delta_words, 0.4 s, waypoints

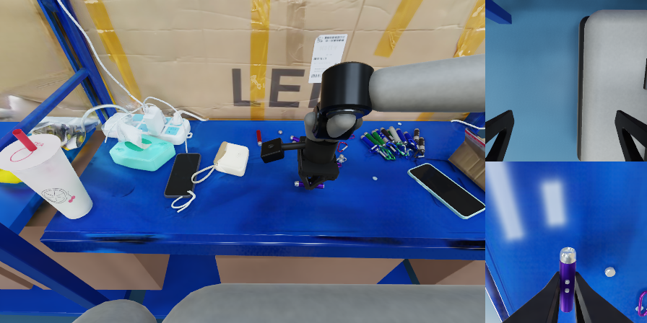R 141 409 333, 0 100 0, 12 0 99, 12. L -228 834 11, 1 96 28, 100 -1 -1, 89. Base. Camera 459, -1 71 70, 100 1 0

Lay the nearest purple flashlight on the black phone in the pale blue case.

R right 80 up 16 away 14 ccw 2 tipleft 1 close 6 L right 0 tipaway 0 close 1 B500500500
